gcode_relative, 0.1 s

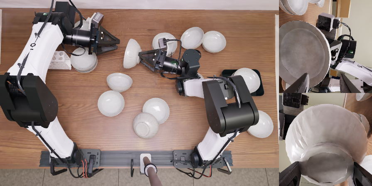R 383 -15 172, 27 96 -1, 18 -6 -98, 56. L 401 82 237, 2 -95 -31, 2 -31 95, 37. Camera 59 -4 785, 28 -1 -96, 1 -100 1

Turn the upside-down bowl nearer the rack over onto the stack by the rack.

T1 G91 G1 X0.0 Y0.0 Z0.0 A0.0 B0.0 C0.0 S16.4
T2 G91 G1 X0.0 Y0.0 Z0.0 A0.0 B0.0 C0.0 S37.7
